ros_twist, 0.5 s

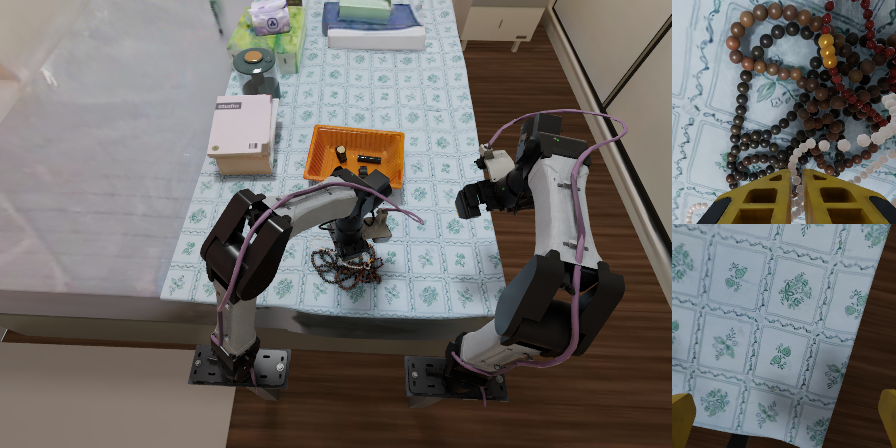R 315 -282 198, 27 9 -96, 25 -97 -1, 94. L 258 11 67, -1 1 -100, -92 -40 1, 5. Camera -138 14 843, 52 3 -85, 5 -100 0

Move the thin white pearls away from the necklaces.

right_twist: {linear: {x: 0.000, y: 0.000, z: 0.000}, angular: {x: 0.00, y: 0.00, z: 0.00}}
right_gripper: {position: 0.094}
left_twist: {linear: {x: 0.000, y: 0.000, z: -0.004}, angular: {x: 0.00, y: 0.00, z: 0.00}}
left_gripper: {position: 0.000}
